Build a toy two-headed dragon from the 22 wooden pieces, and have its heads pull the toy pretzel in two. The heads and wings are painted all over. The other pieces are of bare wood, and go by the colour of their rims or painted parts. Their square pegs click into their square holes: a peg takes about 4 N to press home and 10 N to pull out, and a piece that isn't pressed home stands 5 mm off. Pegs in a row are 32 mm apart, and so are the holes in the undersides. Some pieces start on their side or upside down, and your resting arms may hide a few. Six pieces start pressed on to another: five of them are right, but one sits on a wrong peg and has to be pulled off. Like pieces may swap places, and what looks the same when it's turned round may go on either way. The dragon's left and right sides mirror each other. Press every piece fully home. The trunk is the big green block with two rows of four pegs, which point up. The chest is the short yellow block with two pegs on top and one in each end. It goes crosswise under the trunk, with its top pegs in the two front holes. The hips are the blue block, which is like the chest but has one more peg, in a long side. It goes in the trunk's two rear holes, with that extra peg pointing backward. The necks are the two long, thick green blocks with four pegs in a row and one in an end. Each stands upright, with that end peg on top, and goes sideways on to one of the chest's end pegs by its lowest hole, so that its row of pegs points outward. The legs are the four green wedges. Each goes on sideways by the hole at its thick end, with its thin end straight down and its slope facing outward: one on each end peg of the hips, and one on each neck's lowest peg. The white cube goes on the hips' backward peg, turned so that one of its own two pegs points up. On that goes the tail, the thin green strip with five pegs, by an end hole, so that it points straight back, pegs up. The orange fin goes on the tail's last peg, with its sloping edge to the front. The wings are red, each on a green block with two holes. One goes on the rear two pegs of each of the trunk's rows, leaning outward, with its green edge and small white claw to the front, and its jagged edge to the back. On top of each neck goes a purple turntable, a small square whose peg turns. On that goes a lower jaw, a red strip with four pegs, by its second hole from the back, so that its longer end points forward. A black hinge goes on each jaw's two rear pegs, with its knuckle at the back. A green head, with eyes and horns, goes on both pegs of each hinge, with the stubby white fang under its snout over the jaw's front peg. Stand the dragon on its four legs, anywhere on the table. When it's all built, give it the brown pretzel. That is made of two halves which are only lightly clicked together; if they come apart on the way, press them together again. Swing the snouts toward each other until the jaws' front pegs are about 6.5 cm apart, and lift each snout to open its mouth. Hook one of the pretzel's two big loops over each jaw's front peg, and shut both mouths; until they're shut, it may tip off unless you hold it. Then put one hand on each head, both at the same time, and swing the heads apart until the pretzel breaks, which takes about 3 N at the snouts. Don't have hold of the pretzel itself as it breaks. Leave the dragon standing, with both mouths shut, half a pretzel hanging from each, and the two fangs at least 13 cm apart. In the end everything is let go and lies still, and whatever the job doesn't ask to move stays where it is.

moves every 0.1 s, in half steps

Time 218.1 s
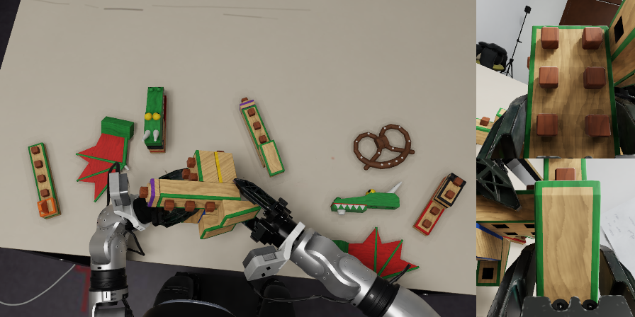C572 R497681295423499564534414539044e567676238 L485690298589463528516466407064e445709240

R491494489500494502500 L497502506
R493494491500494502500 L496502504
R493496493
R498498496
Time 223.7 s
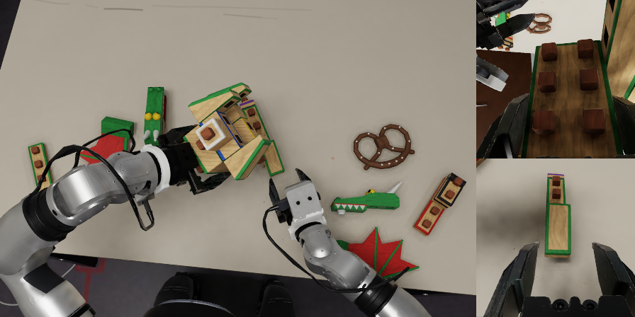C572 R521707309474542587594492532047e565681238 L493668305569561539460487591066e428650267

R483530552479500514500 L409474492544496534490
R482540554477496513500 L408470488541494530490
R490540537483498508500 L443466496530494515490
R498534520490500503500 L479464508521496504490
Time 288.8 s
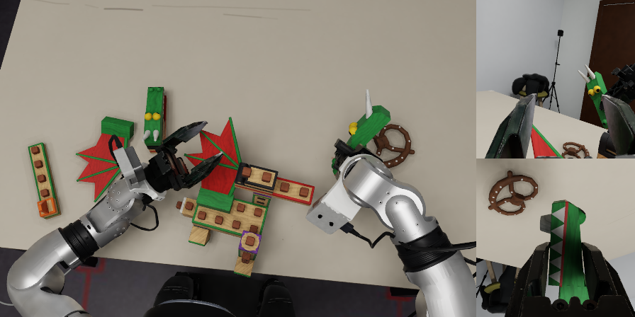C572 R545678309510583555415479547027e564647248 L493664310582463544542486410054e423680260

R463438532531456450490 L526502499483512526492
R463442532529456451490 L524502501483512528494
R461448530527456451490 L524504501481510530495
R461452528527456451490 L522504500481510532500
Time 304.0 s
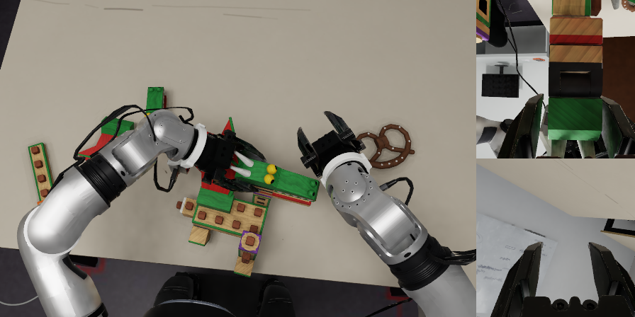C572 R528661315479555581418535455040e562640246 L511673297582553477526501596043e443643273

L502494500
L502492502
L502492502
L502492502
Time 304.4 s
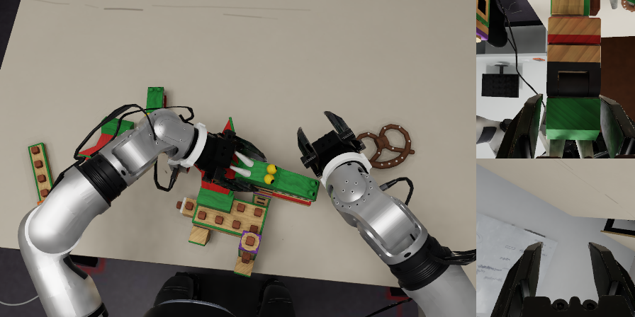C572 R528661315479555581418535455040e562640246 L511673297582552477526501596045e443643273

L502488500
L502484498
L502470500
L500458500
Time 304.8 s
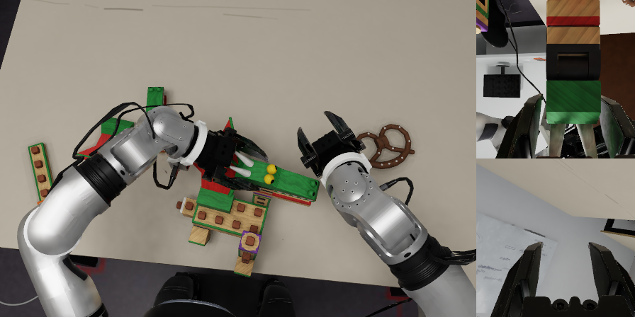C572 R528661315479555581418535455040e562640246 L511671297582553477527500596045e444642273

L490450505500492498500
L479452508502486498500
L450480517506470497500
L426508522508456497500
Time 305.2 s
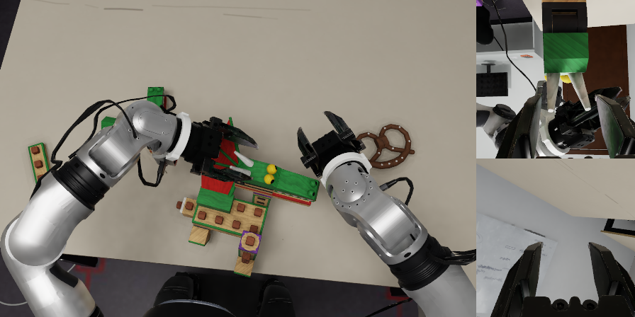C572 R528661315479555581418535455040e562640246 L507662299584552486519496598045e440639270

L404542528506444497511
L400566527502440498511
L399584529496438500515
L397596531490436505509
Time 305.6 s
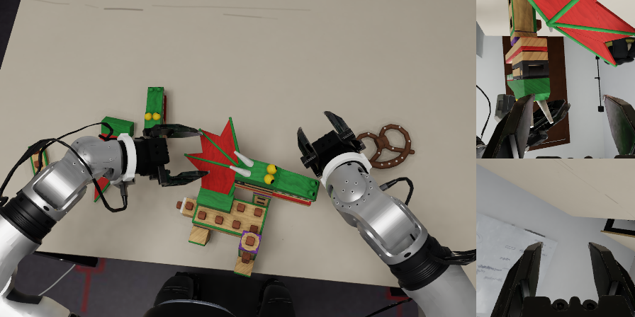C572 R528661315479555581418535455040e562640246 L488669306585549520481493598058e424643259

L401604533485436510513
L401610533479436512509
L401614535475436515511
L399612537473436515507
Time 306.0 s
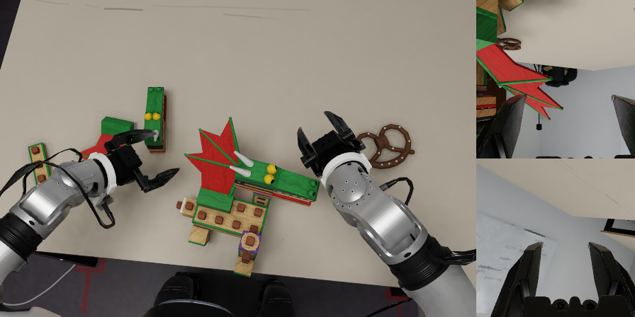C572 R528661315479555581418535455040e562640246 L469689313566558549441499581075e418648254

L394610542475434513500
L388606546479430512500
L387598552487430507500
L383590557492430505500
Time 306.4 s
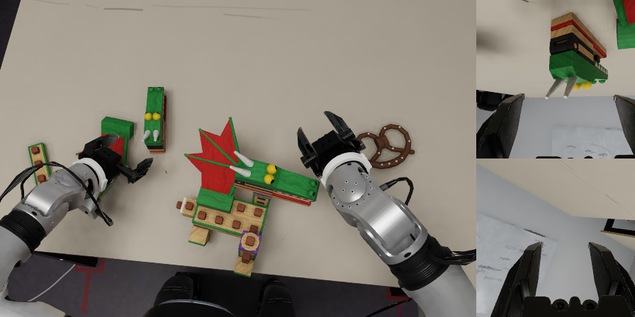C572 R528661315479555581418535455040e562640246 L450706321539567563414501551077e418652257

L390576558498436502500
L402564557502442500500e513546529
L438542541502464500500e510538521
L471520529504482498500
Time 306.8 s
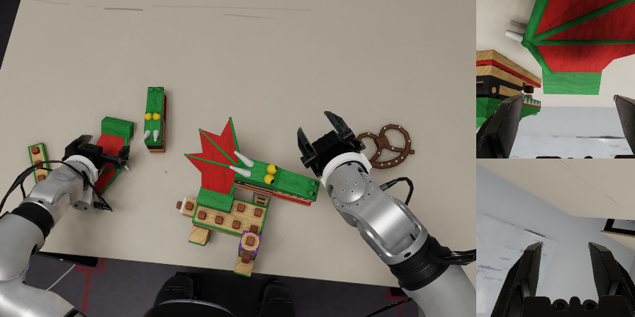C572 R528661315479555581418535455040e562640246 L436717329519568571403500525077e421659261

L494500517504494498500
L496506504
L498506496
L498508496
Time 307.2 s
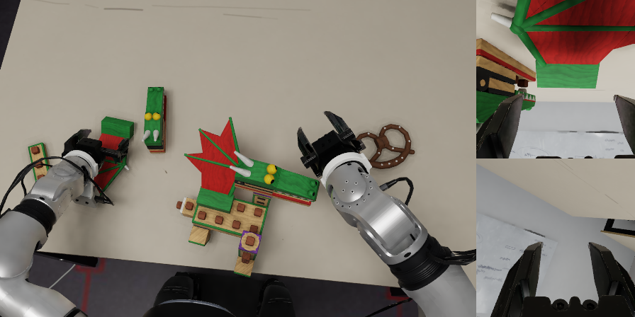C572 R528661315479555581418535455040e562640246 L436717332518567572403500524077e421659262

L497508494
L497508494
L497506494
L498504496
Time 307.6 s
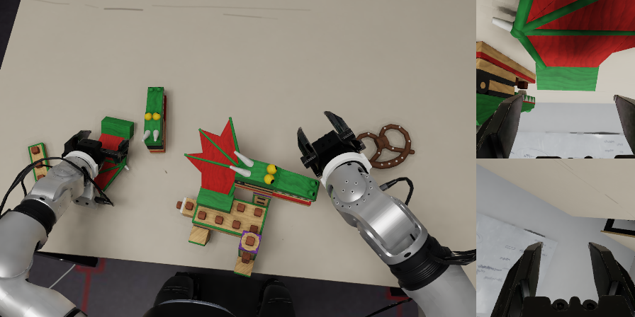C572 R528661315479555581418535455040e562640246 L435717331518567572403501523077e421660262

L498504496
L498502498
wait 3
L503510508498502502500
L506518517
L504516516
L500512516
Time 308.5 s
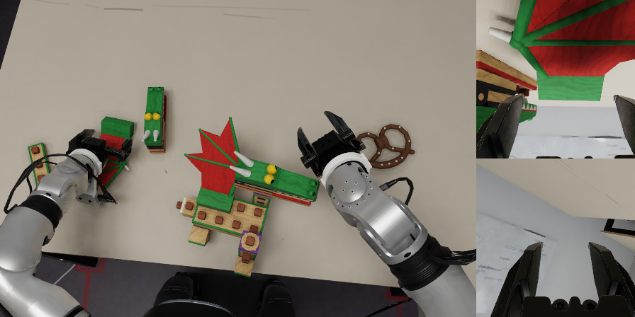C572 R528661315479555581418535455040e562640246 L436720333518568571403500524077e423662265

L500510514
L504512516
L500508514
L501508514
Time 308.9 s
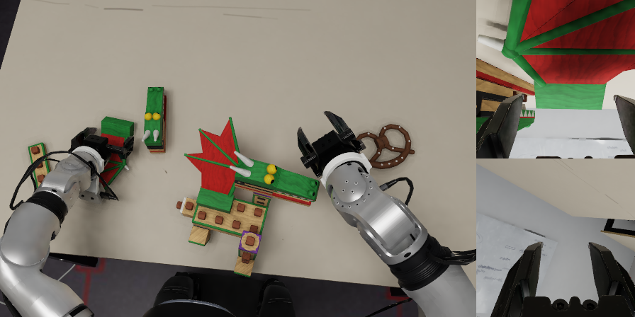C572 R528661315479555581418535455040e562640246 L437722334518569571403500524077e425663266

L502508516
L503506514
L501502512
L501500508
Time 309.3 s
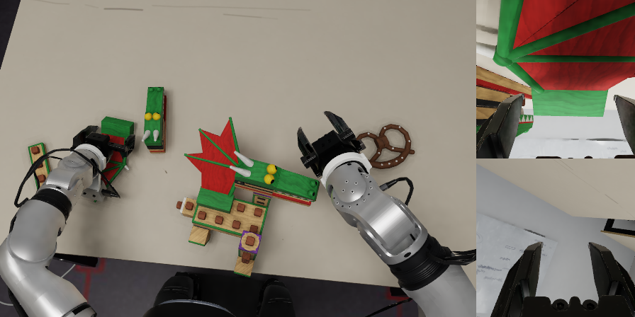C572 R528661315479555581418535455040e562640246 L437724336517569571403500524077e426665268

L501500506
L501498506
L502498504502500502460
L502498504502500502460
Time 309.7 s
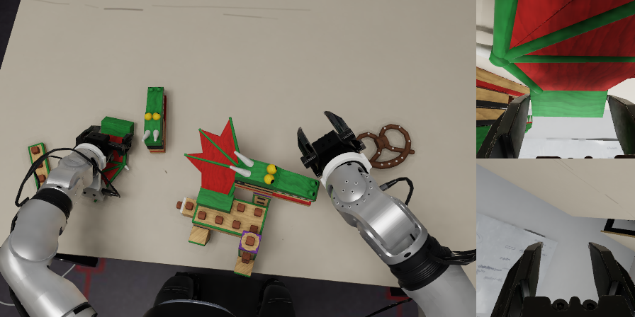C572 R528661315479555581418535455040e562640246 L437724337517568571403500524063e427665268

L502498502502502500460
L502498502500502500460
L502498502500502500460
L498498502500500502460
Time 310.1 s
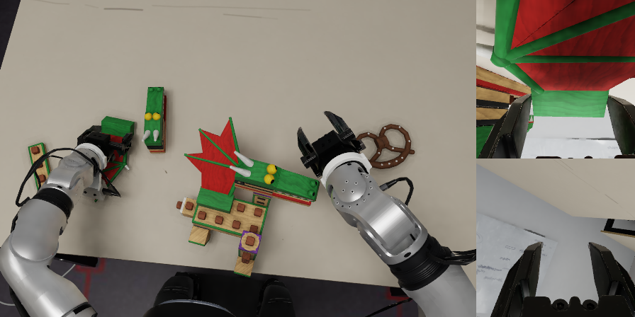C572 R528661315479555581418535455040e562640246 L437724337518568571403500524062e427665268

hold
hold
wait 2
L500492502
L500486502
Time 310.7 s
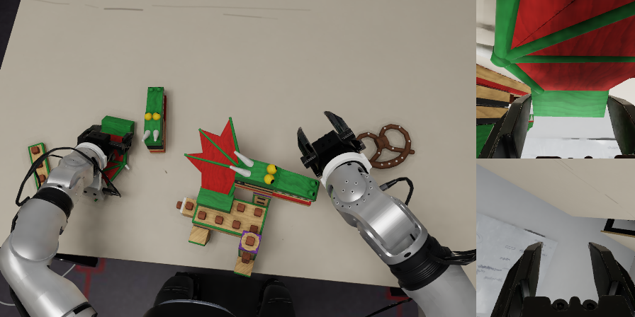C572 R528661315479555581418535455040e562640246 L437723337518568571403500524062e427664268

L500472498
L497460494
L494446479498494504490
L494440462497492508490
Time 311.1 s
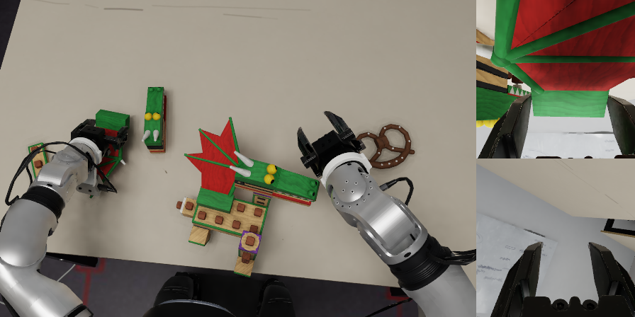C572 R528661315479555581418535455040e562640246 L436714336515567572402499521062e424659265

L499434432495486511490
L509434413491484513490
L531436396485484514490
L555440392481488512490
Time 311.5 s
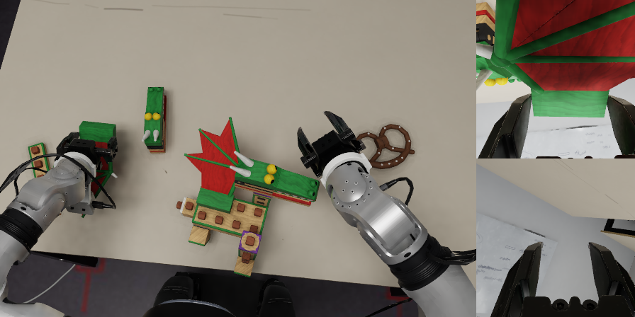C572 R528661315479555581418535455040e562640246 L436700323500570572401490509062e418651255

L577450389475494509490
L589460392469500507490
L604472396462504504490
L608480400456508503490
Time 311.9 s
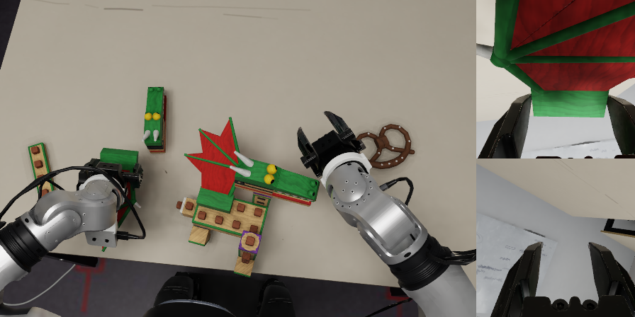C572 R528661315479555581418535455040e562640246 L451691307496580560401487510062e419646254

L614490401448510500490
L616494401443510498490e561474560
L612502403435510497490e573478561
L609502408433510495490
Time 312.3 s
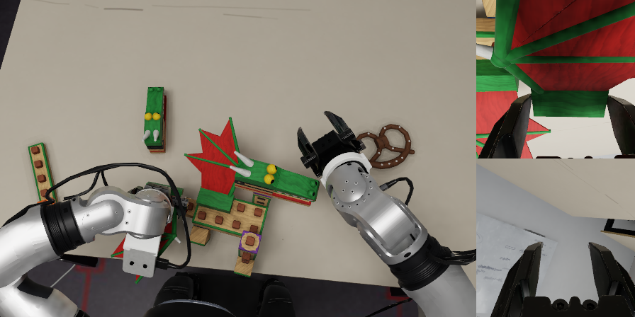C572 R528661315479555581418535455040e562640246 L468690293498593536403490520062e429641263

L596510423435510497490
L590518436439510496490
L561522467459504496490
L537520492477500494490e540502516
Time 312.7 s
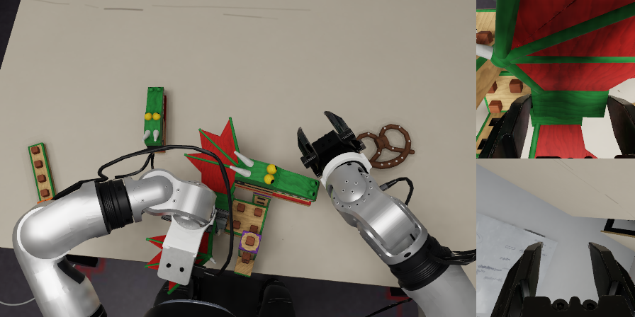C572 R528661315479555581418535455040e562640246 L485693283499600503404499528062e443641272

L519516508491498495490e523498506
L511518507494498499490
L506516503
L504512504
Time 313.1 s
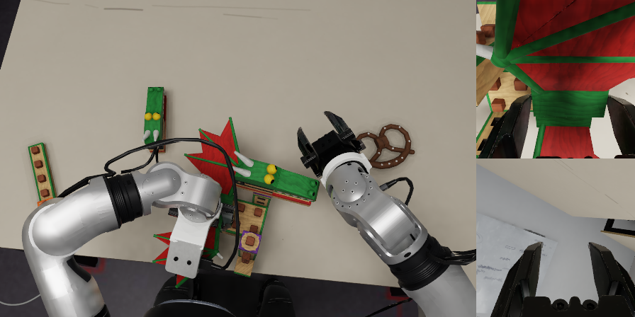C572 R528661315479555581418535455040e562640246 L487695284501600501404500527062e446641272

L502508502
L500506500
L500504496
L500504496
L500504496
L500504496
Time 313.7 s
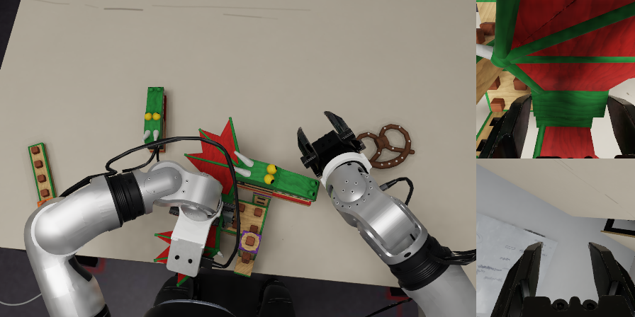C572 R528661315479555581418535455040e562640246 L487696285501600500404500527062e446641273

L500502496
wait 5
L502502504
L505504506498502500490
L507504509
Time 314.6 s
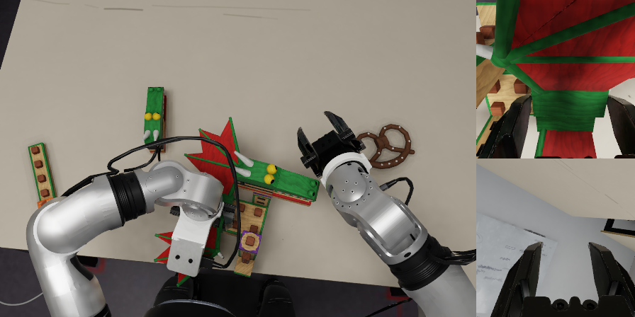C572 R528661315479555581418535455040e562640246 L487697284500600499404501528062e447641273

L507502511498500498490
L505502510
L505504506
L502504504e506492497
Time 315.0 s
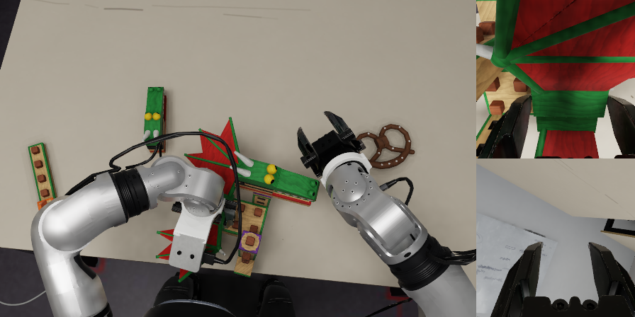C572 R528661315479555581418535455040e562640246 L488698285501600497404502528062e448642274

L502502502e506490497
hold
L500500502
L500500502
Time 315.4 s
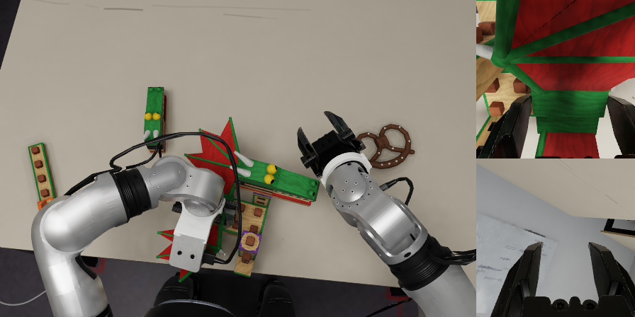C572 R528661315479555581418535455040e562640246 L488698286501600497404502527062e448642274

L502502502
L502502504
L500504502
L500506502
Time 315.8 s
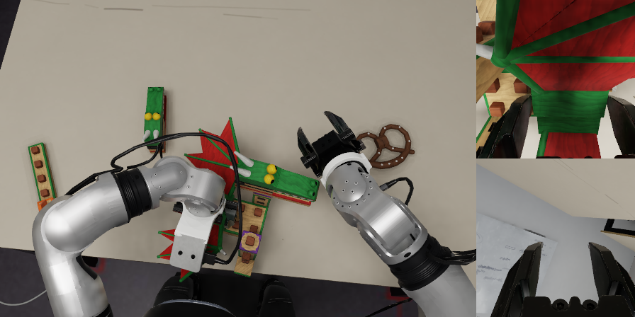C572 R528661315479555581418535455040e562640246 L488699286501600498404502528062e448642274

L500506502
L498506500
L500504500
hold
hold
L500504500
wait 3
L498510498
L496518496498500502490
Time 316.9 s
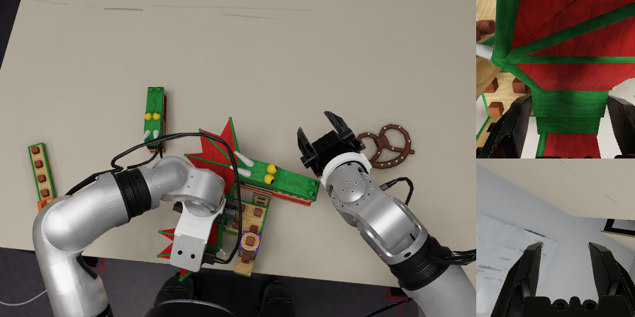C572 R528661315479555581418535455040e562640246 L488700286501600498404502528062e448642274

L493522495496500504490
L493520495496502504490
L493516495
L493514495
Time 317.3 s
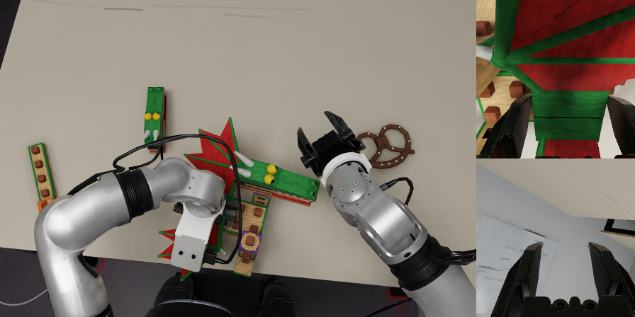C572 R528661315479555581418535455040e562640246 L488701286501600498404501528062e449643274

L493514495
L493514495
L493514495
L496506496
L500500500500500500490
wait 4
L500500498498500500517
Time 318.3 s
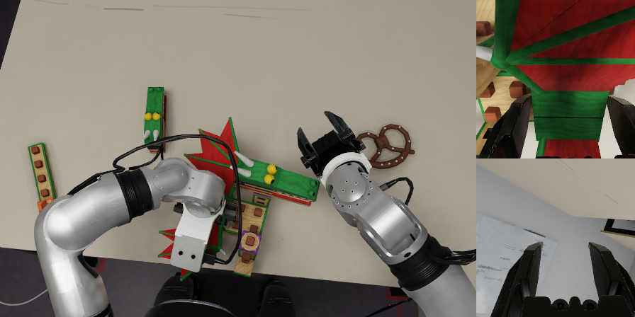C572 R528661315479555581418535455040e562640246 L488701286501600498404501528062e449643274

L500500498500500500517
L500500498500500500515
hold
hold
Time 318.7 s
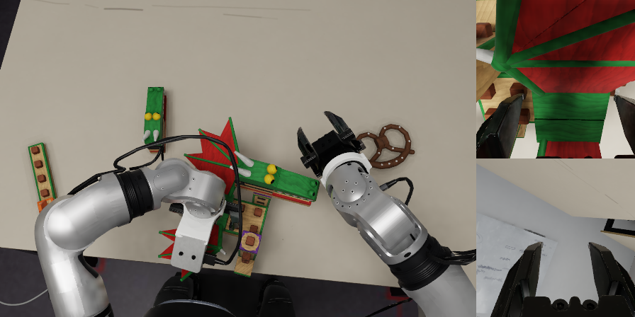C572 R528661315479555581418535455040e562640246 L488701286501600498404501528077e449643274

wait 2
L500492500
L500486502
L502466500498498496500
L504446498493496491500
L511422493481486472500
